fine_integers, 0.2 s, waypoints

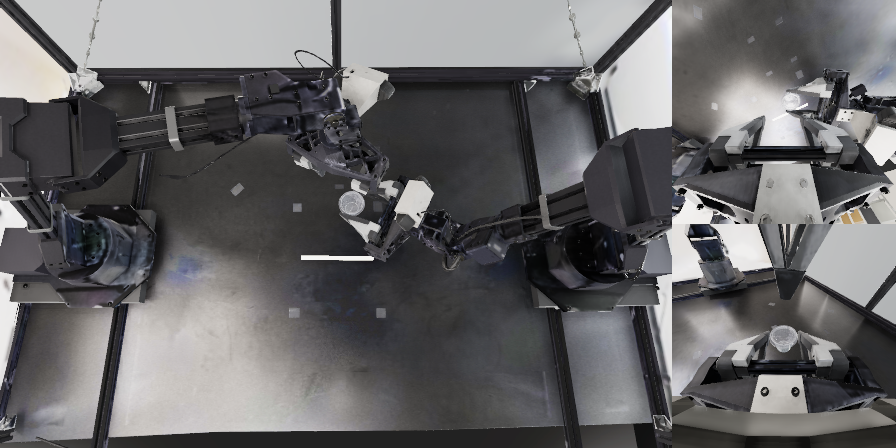R 90 -28 93, 43 86 -28, 90 -44 1, 49. L 106 -7 176, -5 -6 -100, -45 -89 8, 60. Camera -158 -10 809, 28 2 -96, 1 -100 -1
8953,-2754,9346,-17932,-11210,-13476,4902,10572,-659,17597,29848,-7119,-482,6000

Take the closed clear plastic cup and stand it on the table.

9279,-1517,11083,-17588,-11021,-13620,4680,10576,-676,17616,29828,-7129,-472,6000
